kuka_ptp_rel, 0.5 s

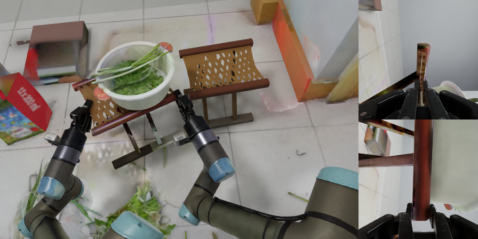R joints -47 -116 -105 42 57 90, 712 33 406, 98 17 2, -2 0 100, 30. L joints -54 -127 -87 35 24 90, 778 334 403, 87 -50 2, -2 0 100, 8. Camera 204 146 1213, 46 -10 -88, -29 -96 -4

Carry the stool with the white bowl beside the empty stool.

R: PTP_REL {A1 0.94, A2 3.16, A3 -4.77, A4 1.33, A5 -0.32, A6 0.04}
R: GRIP(0.3)
L: PTP_REL {A1 0.93, A2 3.60, A3 -6.31, A4 2.85, A5 -0.30, A6 -0.02}
L: GRIP(0.1)
